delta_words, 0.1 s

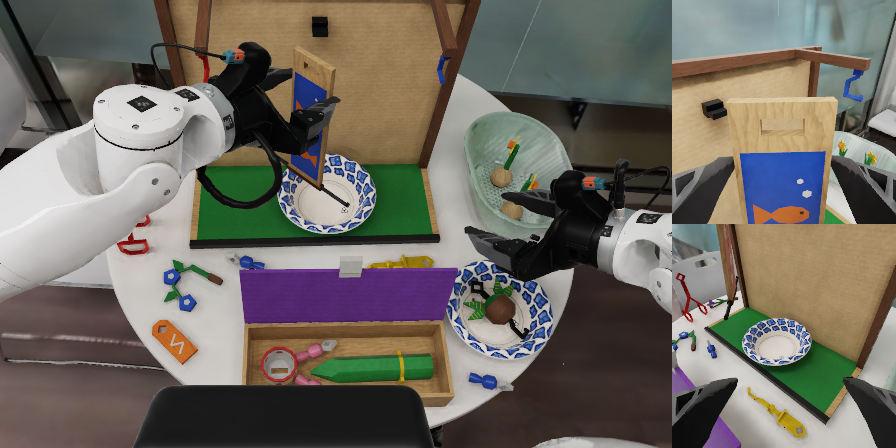R 242 593 400, -61 47 64, 72 0 69, 69. L 0 491 513, 63 26 74, 77 -3 -64, 60. Camera 847, 5 84 54, 100 -6 0

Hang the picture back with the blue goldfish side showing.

R down 2 near 1 tipaway 0 open 1 L right 4 down 11 away 15 tipaway 1 ccw 8 close 42
